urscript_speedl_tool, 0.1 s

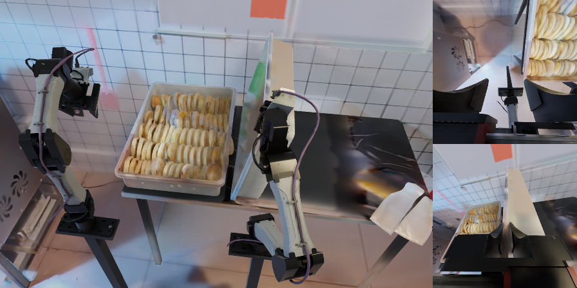R 159 669 771, 12 2 99, 97 20 -12, 14. L -466 786 901, 8 89 45, 99 -2 -14, 87. Camera 1081, 0 72 69, 100 -1 0

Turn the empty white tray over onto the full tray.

speedl(in_tool([0.003, -0.042, -0.005, -0.03, 0.05, -0.10]), a=5) # right
rq_move(255) # right
speedl(in_tool([0.000, 0.000, 0.000, 0.00, 0.00, 0.00]), a=5) # left
rq_move(0) # left
